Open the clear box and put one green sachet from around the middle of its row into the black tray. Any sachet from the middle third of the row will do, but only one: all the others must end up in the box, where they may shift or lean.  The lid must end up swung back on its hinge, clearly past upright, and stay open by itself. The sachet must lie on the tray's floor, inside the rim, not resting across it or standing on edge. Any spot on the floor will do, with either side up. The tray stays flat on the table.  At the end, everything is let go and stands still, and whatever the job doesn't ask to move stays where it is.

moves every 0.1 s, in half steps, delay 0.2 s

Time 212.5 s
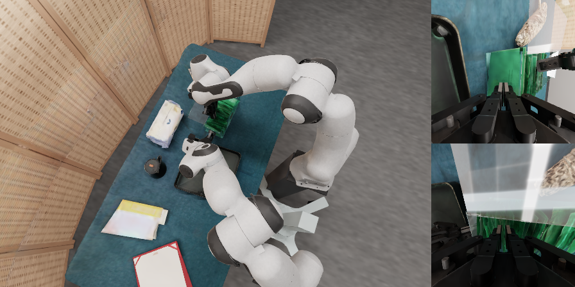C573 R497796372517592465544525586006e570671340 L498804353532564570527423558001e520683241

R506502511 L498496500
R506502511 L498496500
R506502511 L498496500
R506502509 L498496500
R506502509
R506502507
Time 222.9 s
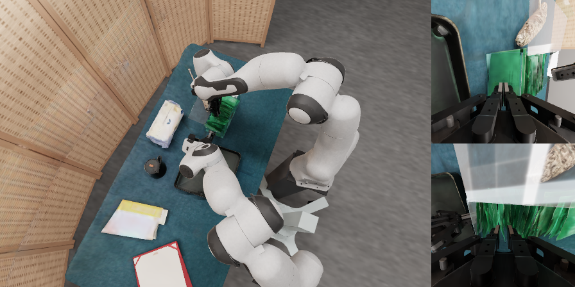C573 R502790374519591464545525586012e574668338 L498804353532564570527423558001e520683241

R490502502
R492502502
R496502499
hold
hold
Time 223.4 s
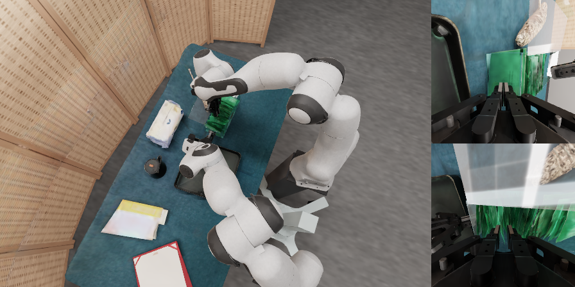C573 R501791374518592465545524586012e574668338 L498804353532564570527423558001e520683241

hold
hold
R500496498
R500496498
hold
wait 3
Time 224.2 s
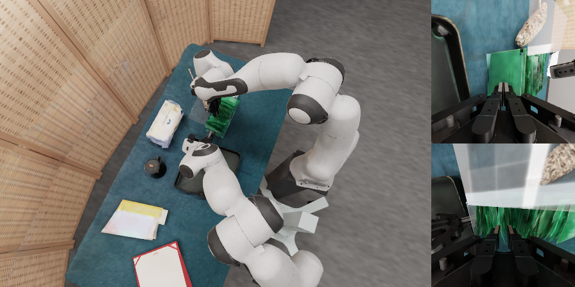C573 R501791374517592465545524586012e574668338 L498804353532564570527423558001e520683241

R499502504504496499495
R500506510507494496495
R499510513511490496500
R500514518513490493500
R500516518513490493500
R500520518511492494500
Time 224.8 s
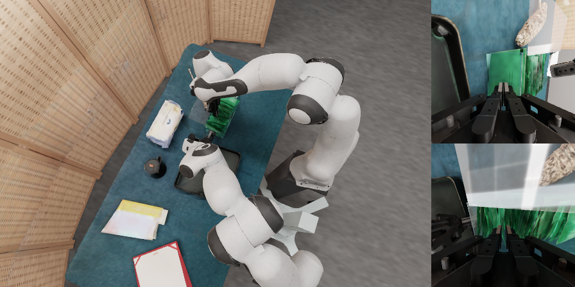C573 R500791374517593467544523587007e574668338 L498804353532564570527423558001e520683241

R500522518507494494500
R500526518505494495500
R500524518505496495500
R500520518505496495500
R500516518505496497500
